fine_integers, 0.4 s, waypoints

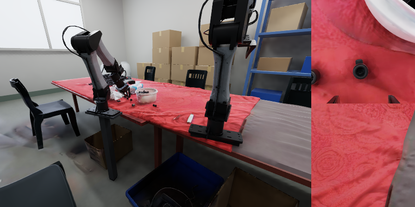R 283 -349 322, 48 -2 -88, 0 -100 3, 98. L 254 303 49, 41 -23 -88, -47 -88 1, 36. Camera -543 -280 331, 86 38 -34, 41 -91 -1
28290,-34932,32168,30168,117,7765,9801,25351,30345,4889,28392,-7058,7099,3570

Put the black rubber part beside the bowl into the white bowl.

28276,-34922,32181,30168,121,7768,9820,27392,29637,1914,28055,-7948,7100,3624
